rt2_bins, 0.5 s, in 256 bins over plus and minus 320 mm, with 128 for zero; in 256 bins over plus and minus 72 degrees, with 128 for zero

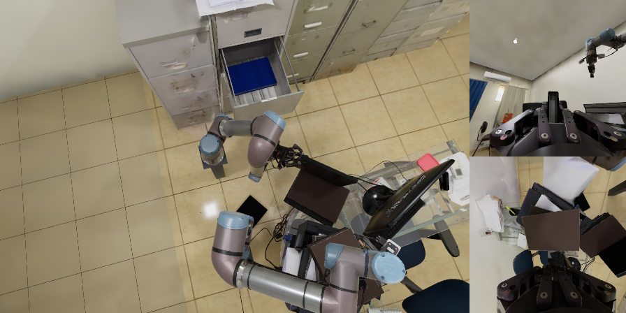R 480 -413 1335, 28 -24 -93, -1 97 -25, 1. L 467 70 1076, 68 -59 44, -65 -76 -1, 28. Camera 39 -107 2306, 6 23 -97, 97 -26 0

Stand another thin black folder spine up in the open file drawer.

0 128 128 128 128 128 128 254 128 128 128 132 132 128 154
